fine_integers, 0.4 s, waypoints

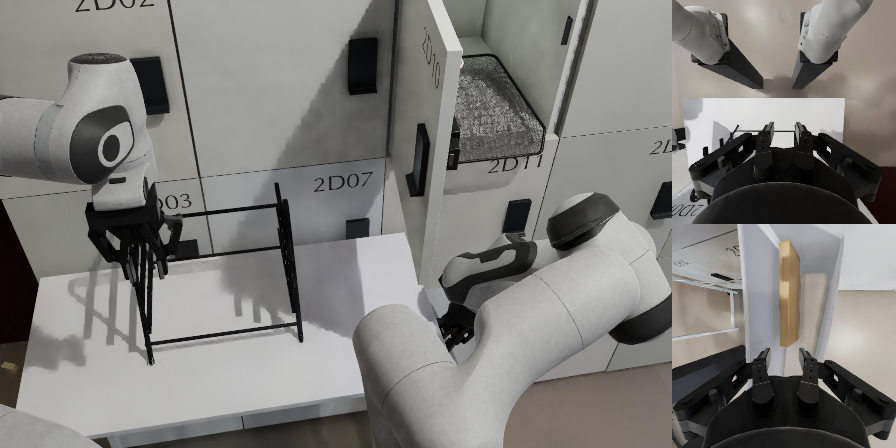R 427 -452 -177, -3 43 -90, 10 -90 -43, 44. L 296 97 319, -16 1 -99, 0 100 1, 36. Camera -447 -60 1063, 72 -13 -68, -18 -98 0
42707,-45227,-17698,-26904,-1474,43,4426,29576,9740,31883,-20,-29799,-84,3564

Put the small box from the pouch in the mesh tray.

44059,-44406,-18686,-26661,-1084,90,4407,29578,9740,31886,-26,-29808,-72,3610
